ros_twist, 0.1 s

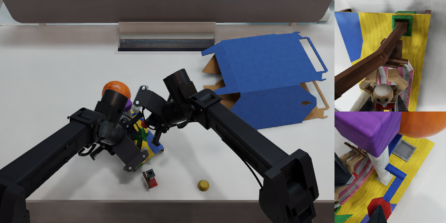R 437 72 115, 19 64 -75, 96 -29 0, 0. L 400 136 84, 33 -17 -93, -55 76 -33, 21. Camera -3 10 867, 53 1 -85, 1 -100 -1

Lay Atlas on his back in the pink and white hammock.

right_twist: {linear: {x: 0.002, y: -0.011, z: -0.019}, angular: {x: -0.16, y: 0.03, z: -0.07}}
right_gripper: {position: 0.000}
left_twist: {linear: {x: 0.004, y: 0.008, z: -0.026}, angular: {x: 0.00, y: 0.05, z: 0.01}}
left_gripper: {position: 0.000}
